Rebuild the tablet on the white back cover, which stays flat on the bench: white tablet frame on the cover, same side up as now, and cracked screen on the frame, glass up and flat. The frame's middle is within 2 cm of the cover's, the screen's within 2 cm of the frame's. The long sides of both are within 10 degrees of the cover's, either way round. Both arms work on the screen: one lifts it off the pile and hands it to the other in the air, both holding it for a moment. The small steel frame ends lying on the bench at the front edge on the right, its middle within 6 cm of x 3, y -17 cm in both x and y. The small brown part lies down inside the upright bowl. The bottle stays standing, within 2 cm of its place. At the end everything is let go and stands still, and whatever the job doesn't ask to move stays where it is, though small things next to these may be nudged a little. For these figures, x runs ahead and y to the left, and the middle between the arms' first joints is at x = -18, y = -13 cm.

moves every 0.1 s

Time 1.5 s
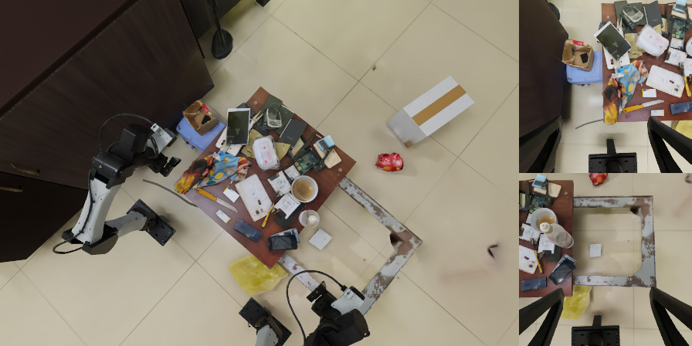C581 R556741194531586540577502437098 L423740307534586538574501433098

R495504506499498500500 L506504505
R490508512498495500500 L511508511
R479517526497490500490 L524519525499499501486
R472522536496486499490 L534527534498498502486
R464527543494484500487 L542535541497497503482
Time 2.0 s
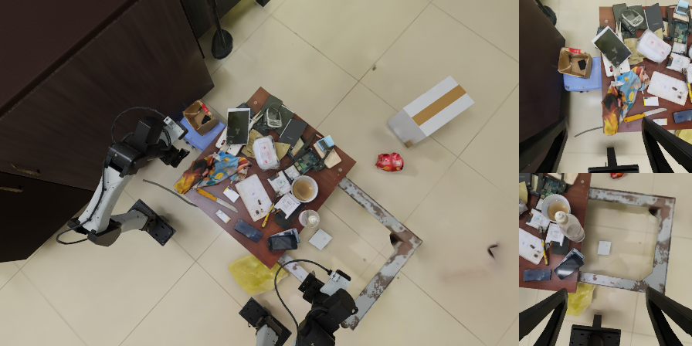C581 R548748204523589541587501451087 L432747315534587537573501432082

R462528545494483499491 L544537544497496503488
R462532548493483499487 L543534544498496503484
R462534548492483499491 L542526544500496502489
R462534548492483499488 L534511537503496499491
R462534549492483499491 L526502529504496498500
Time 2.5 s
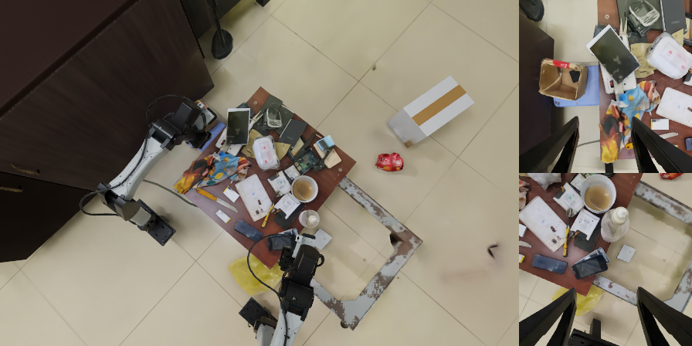C581 R530762225510593536598497480067 L448765331527591531575501434060

R461533549493482499487 L515493518504497498500
R461532551494481499491 L510488512504498497500
R461527553495480499488 L507488508504498497500
R461521557497479499491 L506488507504499497500
R460519560498478499487 L505489506503499498500
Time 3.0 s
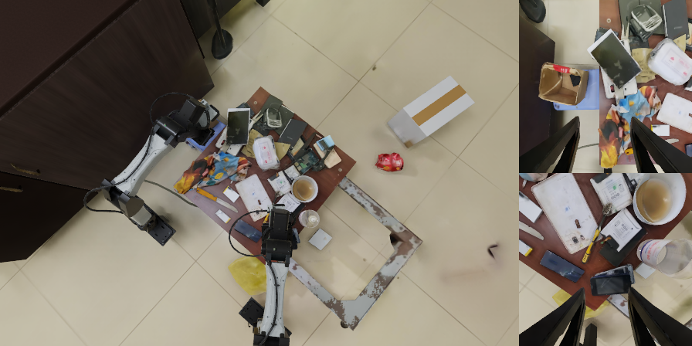C581 R512780244501597523600497508047 L450765333527591533576501435059

R458520561499477500491 L505489506503499498500
R462529555495479500490 L505492505503499498500
R467539548492481501494 L502497502
R479548536489487501500 L501499501
R487553527487493501500
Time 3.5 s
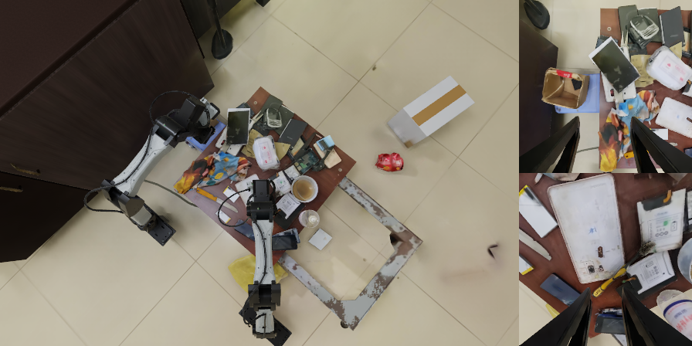C581 R500799262498600507595500531036 L451762335528589535576502435059

R493540518490496501500
R495528516494498501500
R495508512
R495497512503499502500
R495493509504499502500
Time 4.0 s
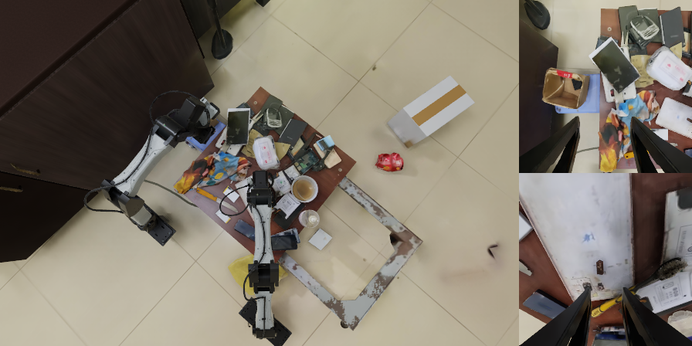C581 R500810264498600497595503532036 L451762335528589535576502436059

R495494508503499502500
R496494507503499501500
R496494507503499501500
R496496505
R497497503
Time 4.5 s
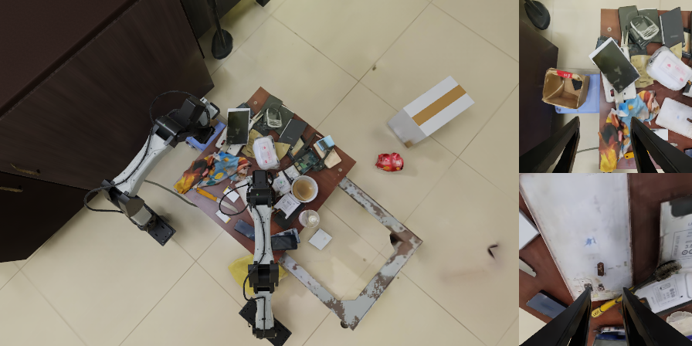C581 R499809266497600499595503533036 L451762335528589535576502435059

R498499502
hold
hold
hold
hold
hold
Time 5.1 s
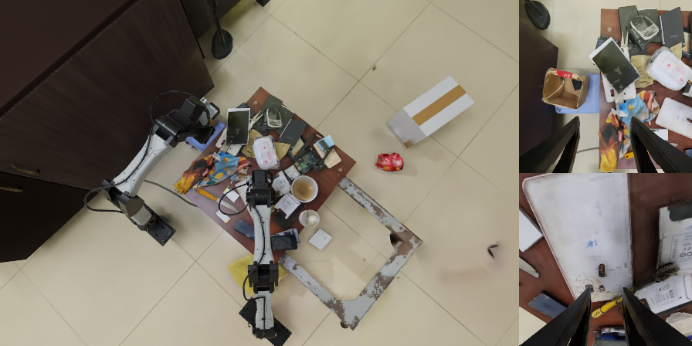C581 R499808266497600500594503533036 L451762335528589535576502435059

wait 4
R499502500
R499505500
R498508499499500500494
R498511499499500500494
R499512499
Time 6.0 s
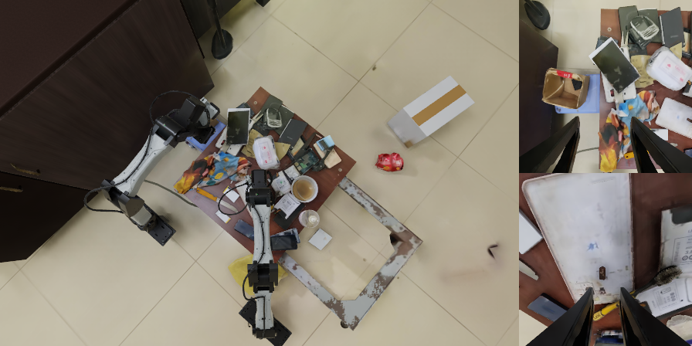C581 R499809267497600500594503533031 L451762335528589535576502435059

R499513497
R499515496
R499515494
R499516493497500500495
R499517492497500500495
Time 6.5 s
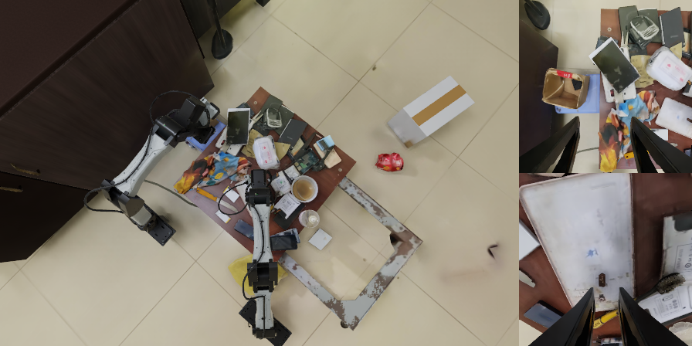C581 R498812268497600502594503534028 L451762335528589535576502435059

R500515492497500500500
R500514492496500500500
R500514493
R500516494
R500517494
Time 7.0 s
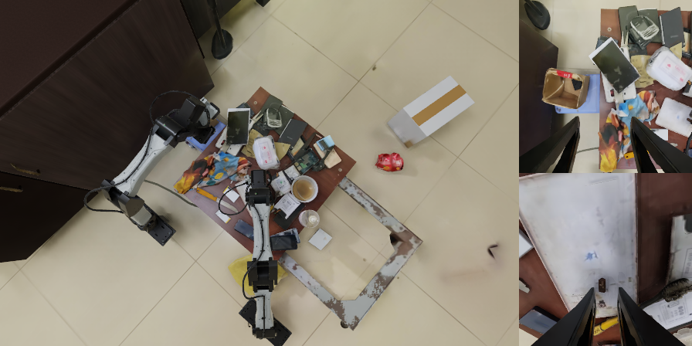C581 R498814268497600501594503534027 L451762335528589535576502435059

R500518492
R500518491497500500500
R500518491497500500500
R500517491497500500500
R500515492497500500500
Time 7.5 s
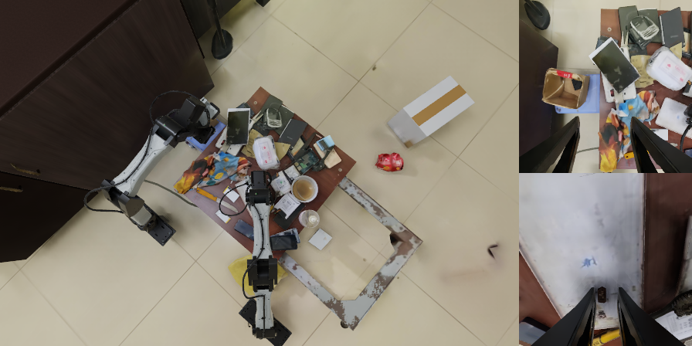C581 R498818268497600501594503534027 L451762335528589535576502435059

R500514492497500500500
R500512492497500500500
R500512492497500500500
R500512491496500500500
R500500500500500500500
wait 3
R500501500500500500473
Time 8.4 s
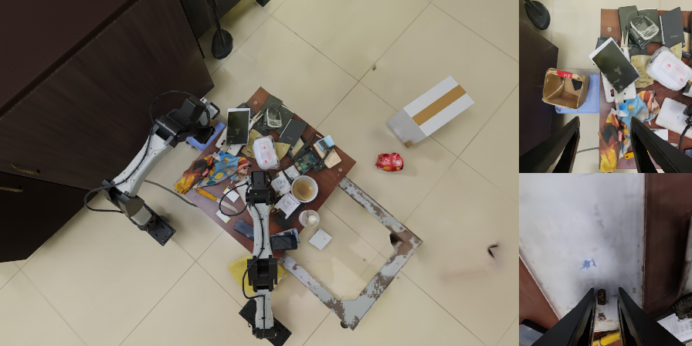C581 R498819268497600502594503534017 L451762335528589535576502435059

R500500500500500500473
R500501500500500500492
R500501500500500500493
R500501500500500500493
R500500500500500500493
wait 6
R500492500
R500484499
R501464501
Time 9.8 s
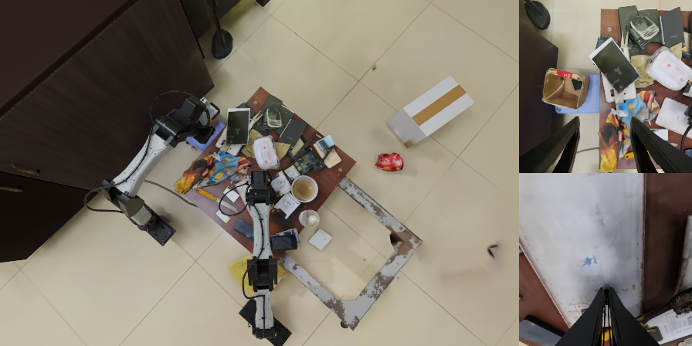C581 R498816268497600500594503534007 L451762335528589535576502435059

R501447501
R518441510509502499493
R535445515515504497493
R556458514518506496493
R574458518524508495493
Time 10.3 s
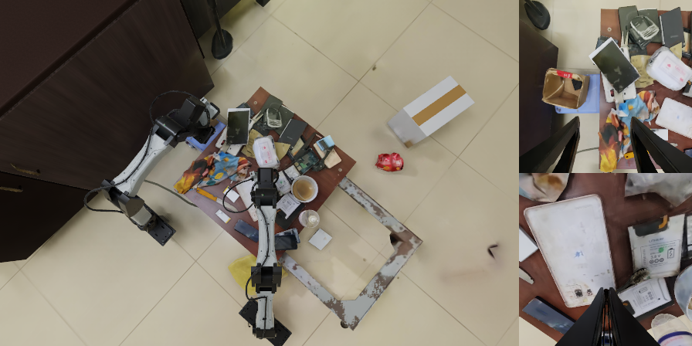C581 R507803274497599513595499531007 L451762335528589535576502435059

R582468512519507494493
R581481506512505494493
R571497505506501496493
R564506505502499497493
R549508508
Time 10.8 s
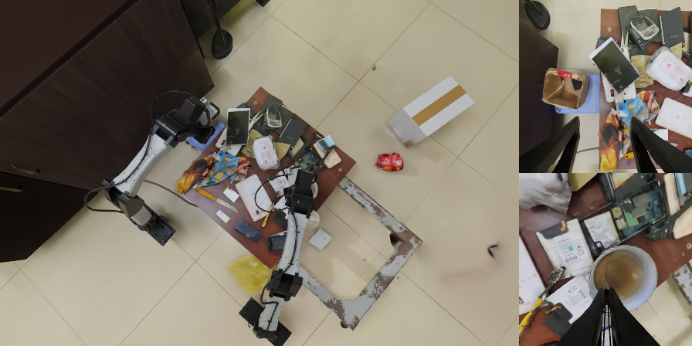C581 R537799279504596529597489523007 L451762335528589535576502435059

R535509506
R518503503
R508496502
R504493501
R504494500
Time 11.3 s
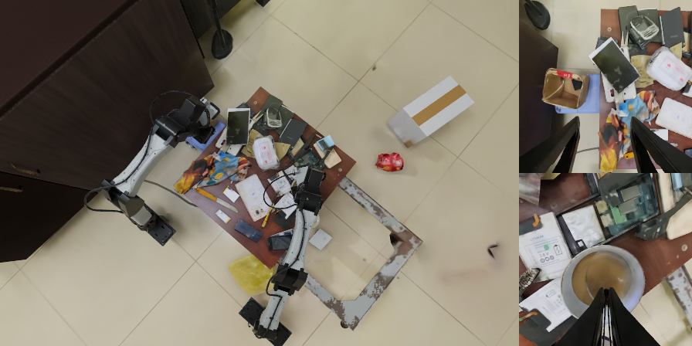C581 R543802280504596528596489525007 L451762335528589535576502435059

R504494499
R504495499
R504496499
R504497499
R503498499
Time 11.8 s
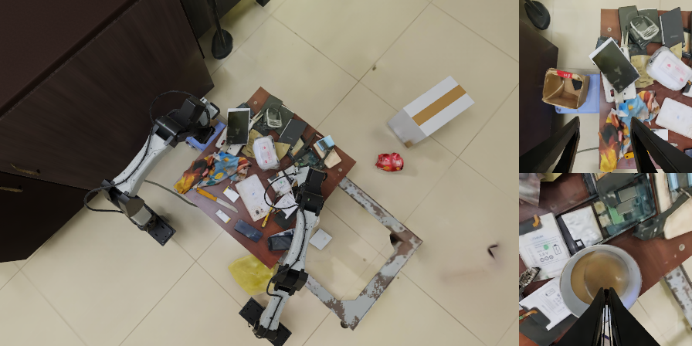C581 R544801280504596528596489525007 L451762335528589535576502435059

R501498499
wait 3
R499502500
R499504500
R499512500
R499521498
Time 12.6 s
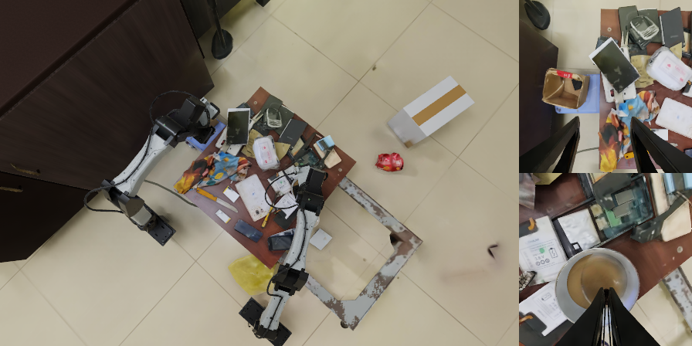C581 R545803281504595530596488524007 L451762335528589535576502435059

R498525495
R498523495
R498517495
R498510496
R498504497499500500518
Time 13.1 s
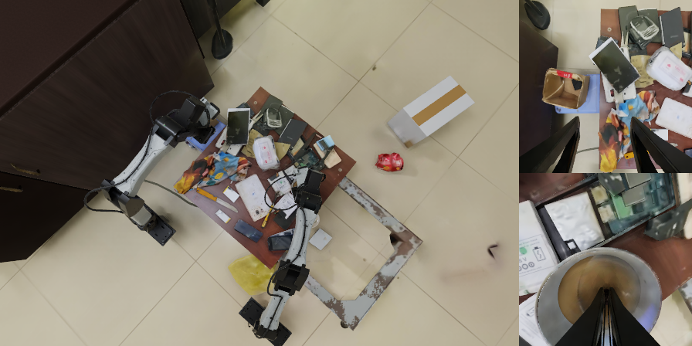C581 R544811281504596529596489524009 L451762335528589535576502435059

R498501497499500500518
R498500497499500500513
R498500497
R498500497
R498500497
R498500497
R498500497
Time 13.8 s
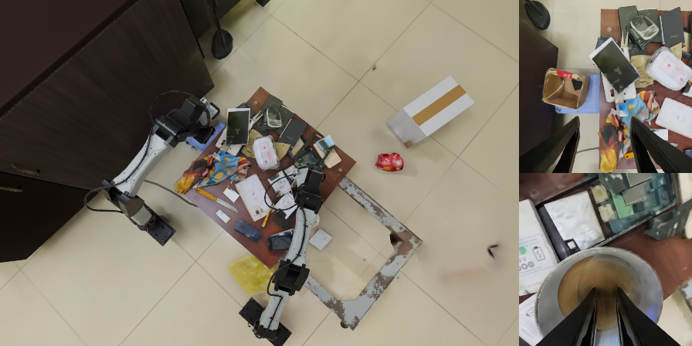C581 R544811281504596528596489525023 L451762335528589535576502435059

R498491497
R498481497
R494459502503498498500
R491437510508495495500
R477436524516487488500
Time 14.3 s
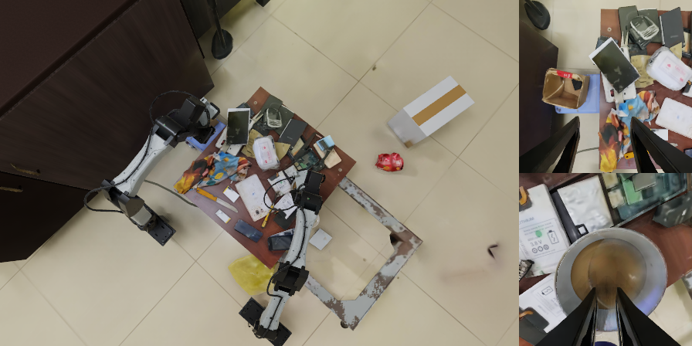C581 R542806278502597524596491527023 L451762335528589535576502435059

R460444534521478482500
R446460531519473479500
R444480523513472478500
R451492520511473477505
R456493519511474476505
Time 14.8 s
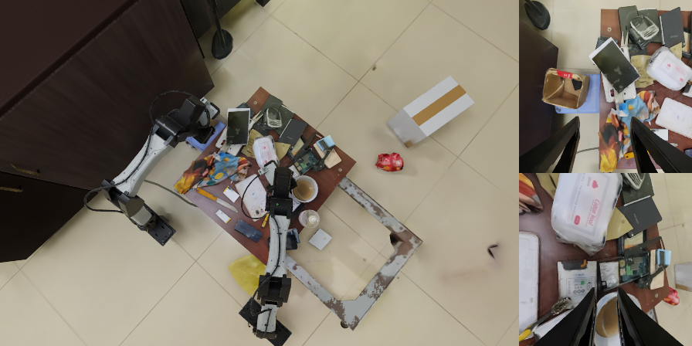C581 R520795292510584553575459552026 L451762335528589535576502435059

R457487520513474475500
R456481521514474475500
R453479522515473475500
R452481522515473475500
R452484522514473475500
